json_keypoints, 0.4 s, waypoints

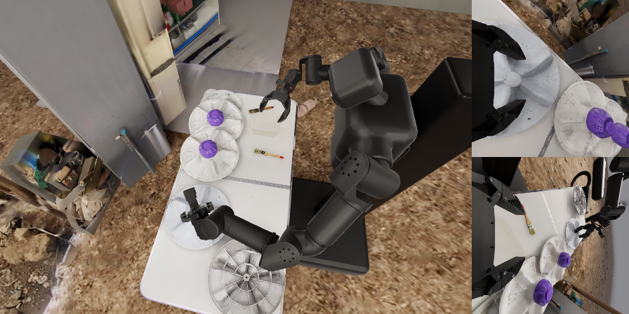R 299 -251 160, 34 67 -66, 89 -46 0, 105. L 544 248 33, 32 -44 -84, -81 -59 0, 102. Camera 287 567 1127, 11 -50 -86, -98 -21 0
{"right": {"points": [258.2, -330.7, 239.4, 243.8, -221.9, 160.3, 354.8, -279.1, 160.0]}, "left": {"points": [506.1, 299.9, 133.9, 495.1, 211.6, 33.0, 593.3, 283.5, 32.8]}}

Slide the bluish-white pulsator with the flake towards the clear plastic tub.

{"right": {"points": [265.6, -303.1, 251.4, 239.3, -196.9, 170.8, 357.8, -244.2, 170.7]}, "left": {"points": [506.2, 300.3, 132.4, 505.0, 218.9, 31.4, 584.2, 277.3, 31.4]}}
